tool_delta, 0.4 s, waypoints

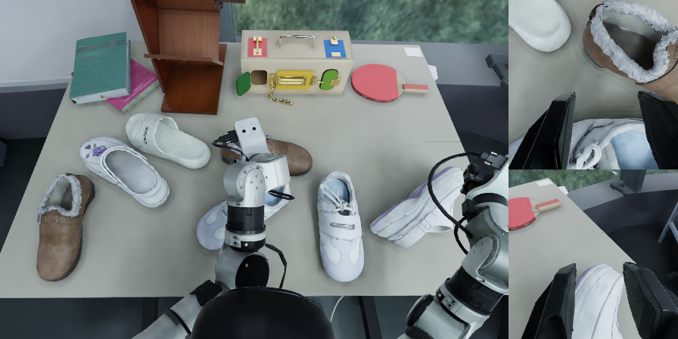R 441 491 256, 47 36 81, 87 0 -50, 34. L -20 549 316, -28 78 56, 94 10 33, 43. Camera 688, 0 88 47, 100 0 0

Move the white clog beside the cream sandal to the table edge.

R500500500500500500501 L560382583512514475501
